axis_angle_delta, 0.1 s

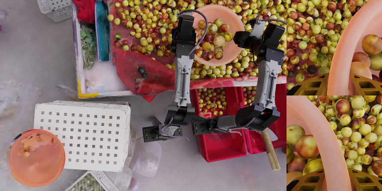R 425 -262 308, 57 13 -81, -22 -93 -31, 19. L 477 -15 316, 48 -33 -81, -19 -94 27, 20. Camera 204 241 1312, 1 -3 -100, -13 -99 2

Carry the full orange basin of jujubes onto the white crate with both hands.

right position: 0.1 0.1 0.0; rotation: -0.25 -0.61 0.76 0.7; gripper: 0.0
left position: 0.0 0.2 -0.1; rotation: 0.59 0.11 0.80 0.9; gripper: 0.0
